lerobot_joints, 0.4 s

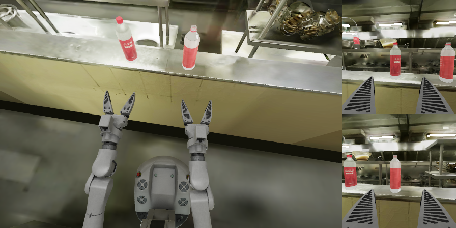R joints -94 1 -8 -130 -4 -16 -6, 471 -175 130, 100 1 0, 1 -100 0, 118. L joints 89 -1 6 -126 3 18 4, 498 186 131, 100 -1 0, -1 -100 0, 119. Base. Camera 144 -74 747, 39 2 -92, 5 -100 0
{"right_j1.pos": -93.6, "right_j2.pos": 0.9, "right_j3.pos": -8.4, "right_j4.pos": -129.8, "right_j5.pos": -4.5, "right_j6.pos": -16.4, "right_j7.pos": -5.7, "right_grip.pos": 99, "left_j1.pos": 88.9, "left_j2.pos": -0.9, "left_j3.pos": 6.4, "left_j4.pos": -126.4, "left_j5.pos": 3.0, "left_j6.pos": 17.5, "left_j7.pos": 4.5, "left_grip.pos": 99, "forward.pos": 0.0, "left.pos": 0.0, "turn_left.pos": 0.0}

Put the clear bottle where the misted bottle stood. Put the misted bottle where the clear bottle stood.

{"right_j1.pos": -93.6, "right_j2.pos": 0.9, "right_j3.pos": -8.4, "right_j4.pos": -129.8, "right_j5.pos": -4.4, "right_j6.pos": -16.5, "right_j7.pos": -5.7, "right_grip.pos": 99, "left_j1.pos": 88.9, "left_j2.pos": -0.9, "left_j3.pos": 6.4, "left_j4.pos": -126.4, "left_j5.pos": 3.0, "left_j6.pos": 17.5, "left_j7.pos": 4.5, "left_grip.pos": 99, "forward.pos": 20.0, "left.pos": 3.7, "turn_left.pos": -0.3}
